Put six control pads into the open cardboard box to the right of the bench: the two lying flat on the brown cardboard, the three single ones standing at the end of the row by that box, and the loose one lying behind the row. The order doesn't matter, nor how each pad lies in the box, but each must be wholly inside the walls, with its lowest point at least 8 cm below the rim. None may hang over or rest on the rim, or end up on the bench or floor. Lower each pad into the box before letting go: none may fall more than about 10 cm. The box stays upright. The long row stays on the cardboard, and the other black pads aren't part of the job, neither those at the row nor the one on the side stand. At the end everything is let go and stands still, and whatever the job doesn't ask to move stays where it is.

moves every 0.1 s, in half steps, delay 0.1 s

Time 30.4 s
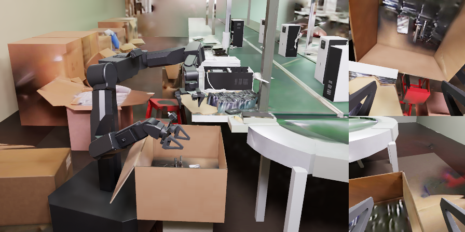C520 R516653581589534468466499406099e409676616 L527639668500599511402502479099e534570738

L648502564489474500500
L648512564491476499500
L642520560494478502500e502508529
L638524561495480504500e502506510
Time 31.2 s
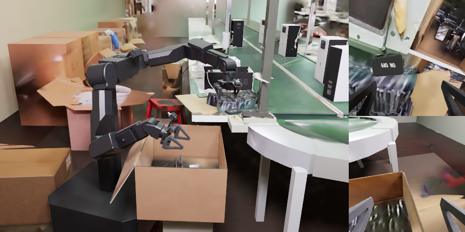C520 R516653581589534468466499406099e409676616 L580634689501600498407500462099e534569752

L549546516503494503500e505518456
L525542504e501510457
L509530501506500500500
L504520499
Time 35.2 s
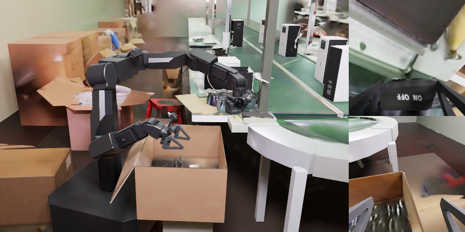C520 R516653581589534468466499406099e409676616 L591657692500600500411500455083e537583741

L501500502500498500487
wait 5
L501500497
L510498492
L517498487
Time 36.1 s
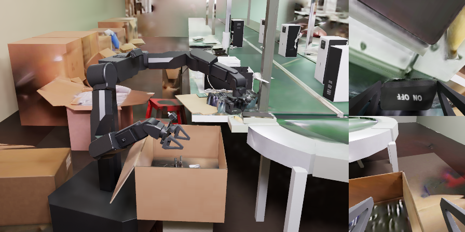C520 R516653581589534468466499406099e409676616 L592657692500600500411500455083e537583740

L522480479
L524464474
L515426473494496496490
L498396477494498496490
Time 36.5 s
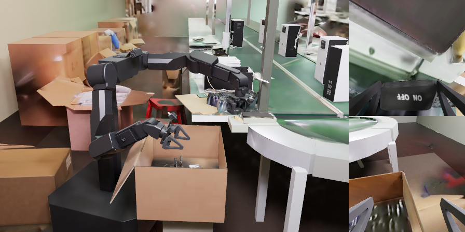C520 R516653581589534468466499406099e409676616 L594655691498600503411500455083e536583736

L449400472496504495490
L410416470496506495490
L364460468503518501490
L345486456506522504490
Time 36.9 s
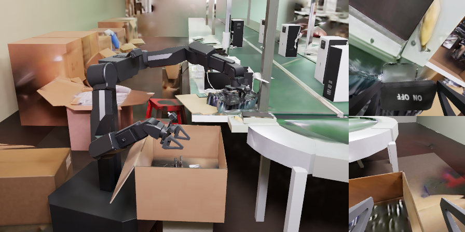C520 R516653581589534468466499406099e409676616 L584641686501600501413502451083e535572743

L337494452508528504490
L342488459510528503490
L345486462510526503490
L349486461511528500490
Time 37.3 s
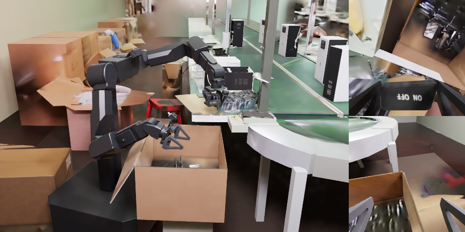C520 R516653581589534468466499406099e409676616 L556641679498600506408501461083e533565745

L340488455511532502490
L340488455511532502490
L347498457511530500490e468464420
L350508460511530500490e466474408
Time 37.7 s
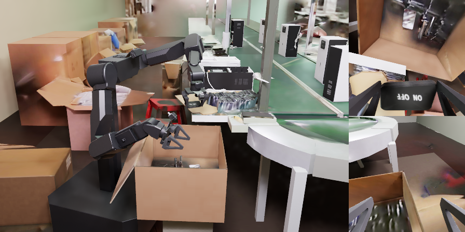C520 R516653581589534468466499406099e409676616 L527642671497599514403501475083e529560735

L364536468512530498490
L374562470511526500490
L396598479512524504490
L414626487513524506490
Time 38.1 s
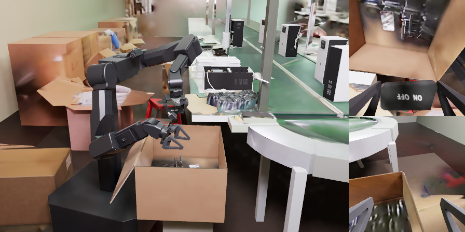C520 R516653581589534468466499406099e409676616 L502650663501598520400502491083e524562717

L452642499514518503490e501620434
L478642498511514502490e504632454
L491646499508506504490
L502642499506504500490
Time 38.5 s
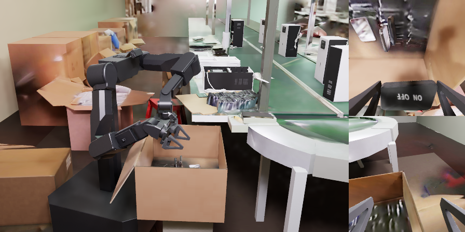C520 R516653581589534468466499406099e409676616 L492678663500596527400499505083e523585704

L505626496e493626494
L509618496e498632511
L494600500500494506490
L515576499
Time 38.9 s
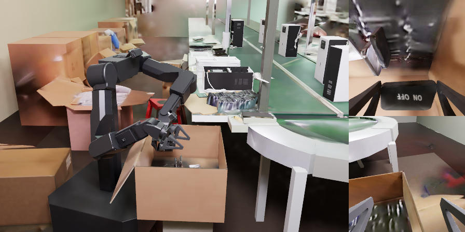C520 R516653581589534468466499406099e409676616 L489704662500596529400498509083e521609701

L525550499500496494490e497558520
L517538500500496496490e498560524
L493526505501492508490
L511508500
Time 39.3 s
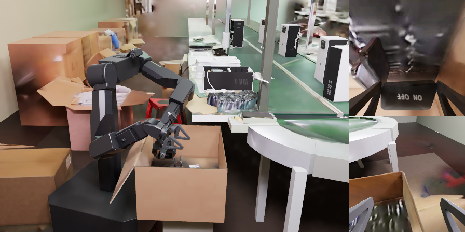C520 R516653581589534468466499406099e409676616 L490714662502596528400499509083e520621703

L518496496
L516494496e504504511
L516494496499498496515e506504511
L511500500499496498515
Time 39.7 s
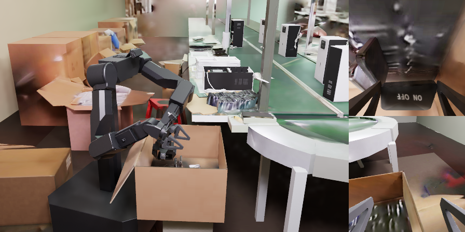C520 R516653581589534468466499406099e409676616 L491714662501596529400499508084e520623704

L506502504502498499512
L505500502
L503500501
hold
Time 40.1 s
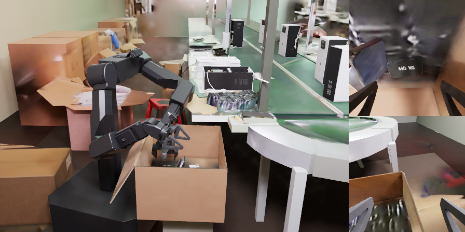C520 R516653581589534468466499406099e409676616 L492714662502596528400500507096e520623705

hold
hold
hold
hold
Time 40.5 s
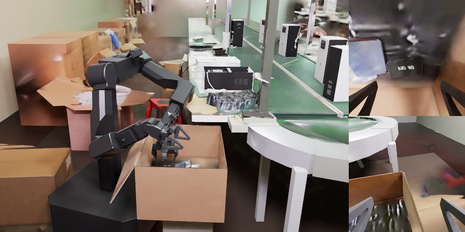C520 R516653581589534468466499406099e409676616 L492714662501596529400499507096e520623705

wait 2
L500494500500500500493
L501488502500502500493
L500454500
L500422500
L504378492496504500500e531420514
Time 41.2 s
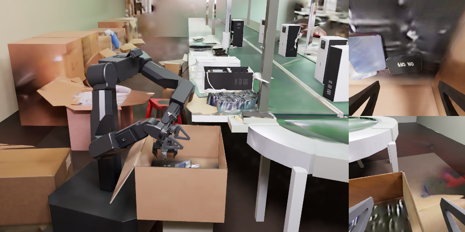C520 R516653581589534468466499406099e409676616 L492711663501595530400499506089e521621706

L504352492
L500342494492504501500
L496342495491504499500
L500344504491504499500e517370522
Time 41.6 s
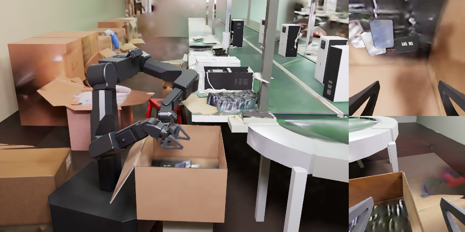C520 R516653581589534468466499406099e409676616 L493684662500596529400499504089e527604710

L504346509489504498500e511362530
L529350527486504492500
L535360547489500498500
L554388576489498498500
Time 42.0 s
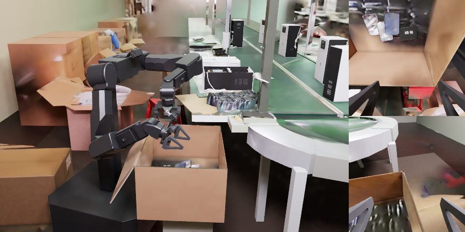C520 R516653581589534468466499406099e409676616 L496655666500597523400499502089e531582720

L567406588488500496500e509400638
L577438610490498497500e502416653
L590458616490498491500
L587486623492496496500
